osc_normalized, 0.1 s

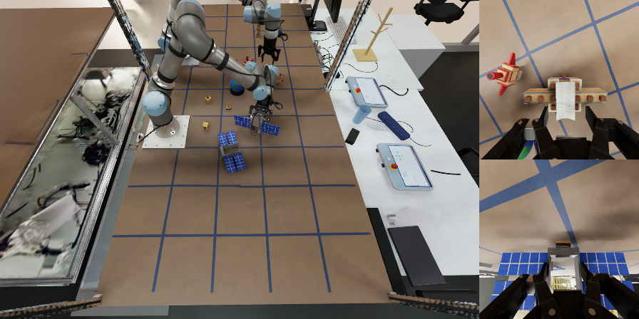R 532 -369 59, -27 -74 -62, 94 -33 -1, 62. L 615 68 151, 1 1 -100, 92 -38 1, 68. Camera 434 -1131 991, -1 49 -87, 100 -1 -1

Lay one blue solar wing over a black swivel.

[0.002, 0.004, -0.003, -0.033, 0.009, 0.003, 0.49, 0.000, 0.000, 0.000, 0.000, 0.000, 0.000, -0.54]
